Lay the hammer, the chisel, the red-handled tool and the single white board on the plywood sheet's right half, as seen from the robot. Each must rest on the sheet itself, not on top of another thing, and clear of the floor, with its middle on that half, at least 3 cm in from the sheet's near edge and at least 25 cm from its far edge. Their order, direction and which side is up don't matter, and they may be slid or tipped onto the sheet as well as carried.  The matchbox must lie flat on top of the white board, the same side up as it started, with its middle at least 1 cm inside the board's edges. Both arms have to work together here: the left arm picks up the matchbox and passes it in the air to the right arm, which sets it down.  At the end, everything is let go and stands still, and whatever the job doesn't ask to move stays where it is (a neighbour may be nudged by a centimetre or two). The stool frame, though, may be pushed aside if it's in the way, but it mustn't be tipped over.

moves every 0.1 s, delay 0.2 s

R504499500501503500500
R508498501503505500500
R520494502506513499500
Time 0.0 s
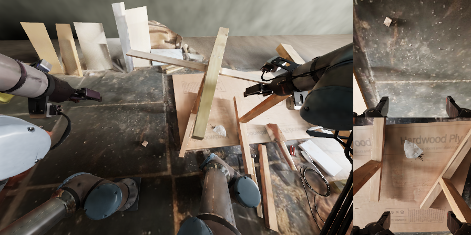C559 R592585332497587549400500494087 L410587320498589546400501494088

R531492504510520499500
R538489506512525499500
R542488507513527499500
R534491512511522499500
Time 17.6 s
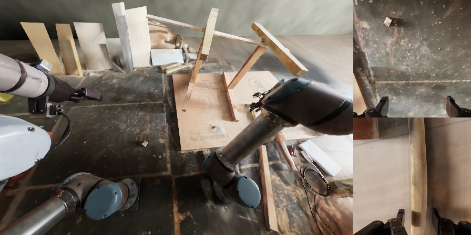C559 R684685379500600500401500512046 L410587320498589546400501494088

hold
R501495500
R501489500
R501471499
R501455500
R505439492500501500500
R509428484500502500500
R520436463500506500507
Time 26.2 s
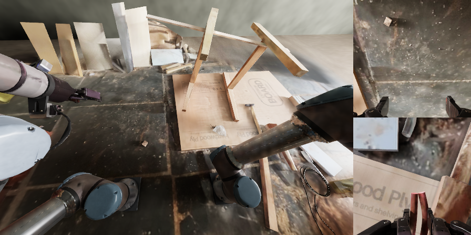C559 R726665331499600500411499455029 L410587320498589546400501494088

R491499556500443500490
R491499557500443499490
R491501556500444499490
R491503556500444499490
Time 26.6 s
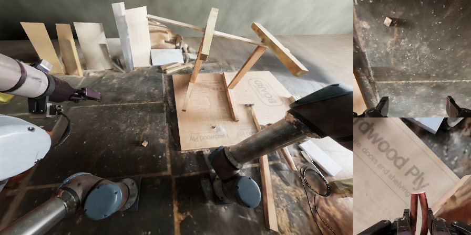C559 R723665344499600500441499419029 L410587320498589546400501494088

R492511552500448500490
R493519547500452500490
R495532536500464500490
R497542525500475500490
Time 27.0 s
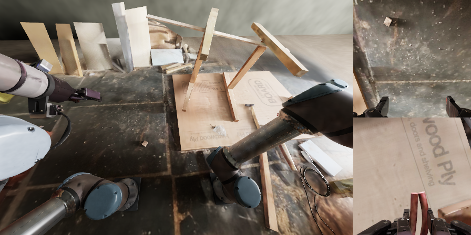C559 R721666357500600500483500401029 L410587320498589546400501494088

R499549516501485500490
R499553509501492500490
R499547504500496500490
R499539502
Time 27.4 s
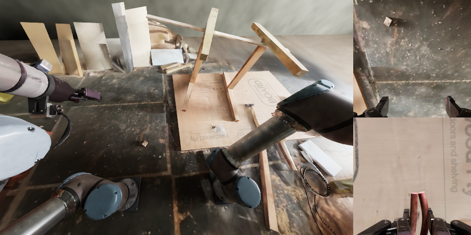C559 R720675364500600500507500400029 L410587320498589546400501494088

R499526501
R500516500
R500507500500500500523
R500501500500500500523
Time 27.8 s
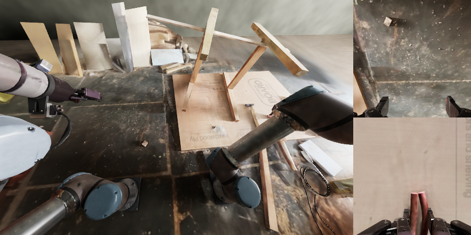C559 R720685365500600500510500400029 L410587320498589546400501494088

R500498500500500500523
R500497500500500500523
R500497500500500500517
R500497500
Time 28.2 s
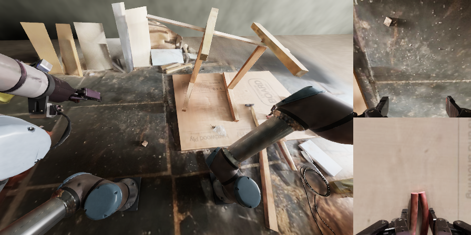C559 R720686365500600499510500400043 L410587320498589546400501494088

R500497500
R500497500
R500497500
R501497501
R501497501
hold
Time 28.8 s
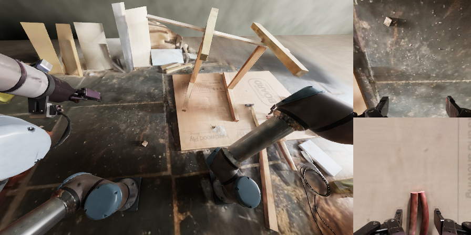C559 R720686365499600499510499400052 L410587320498589546400501494088

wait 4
R500495500
R500490500
R500474499
R500459499
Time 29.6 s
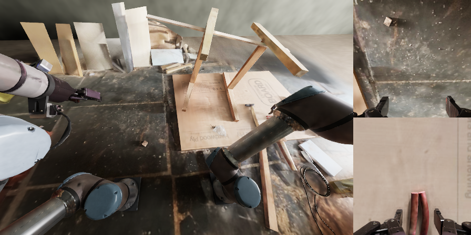C559 R720685365500600499510499400052 L410587320498589546400501494088

R502443493500503500500
R504431487500506500500
R511435468500515500491
R517442450500524500491
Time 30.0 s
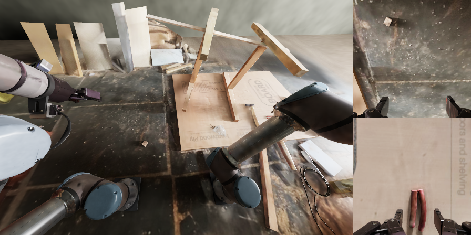C559 R720676365500600499509499400052 L410587320498589546400501494088

R524462429500534500491
R529480413500542500490
R532495401500547500500
R535504395500550500500
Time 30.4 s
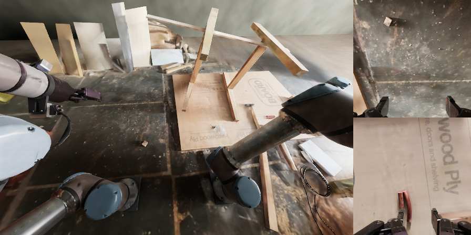C559 R724662355500600500492500400044 L410587320498589546400501494088

R536508392500552500500
R536510391500553500500
R536511390500553500500
R536512390500553500500
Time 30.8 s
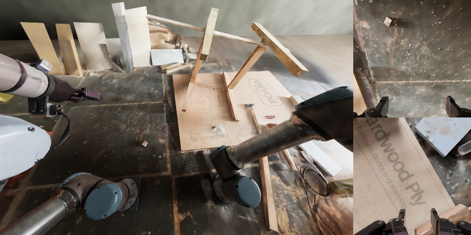C559 R732662331500600500453500411042 L410587320498589546400501494088

R536512392500552500500
R535512393500552500500
R531511404500547500500
R528510413500542500500
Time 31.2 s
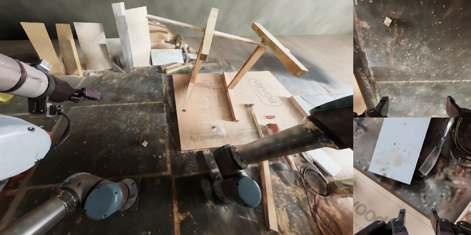C559 R742664305500600500420500440042 L410587320498589546400501494088

R521508433500532500500
R516507449500524500500
R509507467500515501500
R505506480500509501500
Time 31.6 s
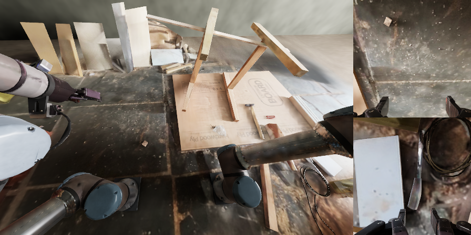C559 R749666284500600500404500471042 L410587320498589546400501494088

R502505489500505501500
R501504494
R500503497
R500503498
